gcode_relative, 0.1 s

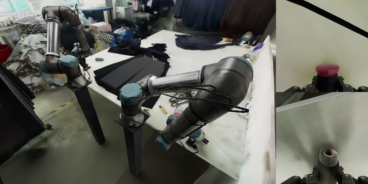R 263 -689 21, 58 -15 -80, 25 97 0, 36. L 328 745 21, 0 0 -100, -11 99 0, 37. Camera -368 -633 847, 60 46 -66, 61 -79 -1

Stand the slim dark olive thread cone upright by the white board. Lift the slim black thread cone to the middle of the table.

T1 G91 G1 X-0.1 Y0.1 Z4.6 A0.0 B0.0 C0.0 S0.1
T2 G91 G1 X-0.1 Y0.1 Z4.6 A0.0 B0.0 C0.0 S0.0
